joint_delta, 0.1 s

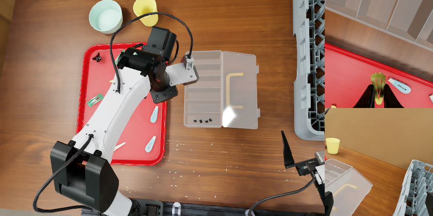R joints -2 2 2 0 -21 -13, 237 -194 206, 94 34 -2, 34 -92 22, 94. L joints -15 108 86 -62 -1 52, 357 146 113, 8 -3 -100, -92 -38 -6, 11. Camera 149 3 869, 19 19 -96, 5 -98 -18

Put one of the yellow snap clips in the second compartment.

L434460464504498509497
